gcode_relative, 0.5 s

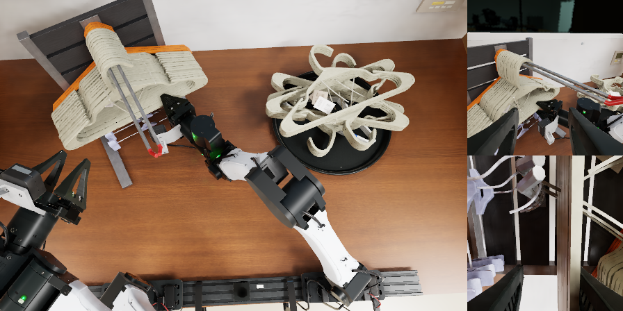R 486 181 139, 77 64 -3, 4 0 100, 45. L 223 279 395, 92 -39 -6, -39 -92 6, 46. Camera 24 13 900, 36 -1 -93, -5 -100 -1

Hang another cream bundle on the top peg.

T1 G91 G1 X2.2 Y-2.6 Z-0.4 A0.0 B-0.1 C-0.4 S45.7
